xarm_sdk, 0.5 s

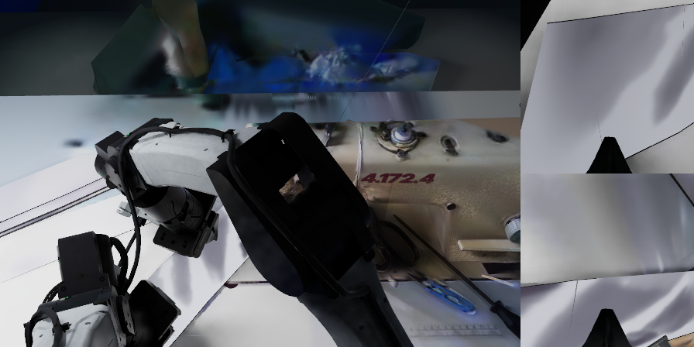R 348 101 17, 24 -31 -92, 85 -38 35, 0. L 199 157 16, 41 -24 -88, 62 -63 47, 0. Camera -100 31 675, 66 -1 -75, -2 -100 0
right.set_servo_cartesian([348.0, 101.2, 16.7, 159.0, 10.2, 62.1])
right.set_gripper_position(0)
left.set_servo_cartesian([198.9, 156.6, 16.1, 152.0, -6.3, 48.0])
left.set_gripper_position(0)

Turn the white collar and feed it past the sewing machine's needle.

right.set_servo_cartesian([355.3, 84.9, 0.1, 160.9, 17.5, 74.7])
left.set_servo_cartesian([178.9, 91.0, 4.6, 157.1, -0.2, 63.2])
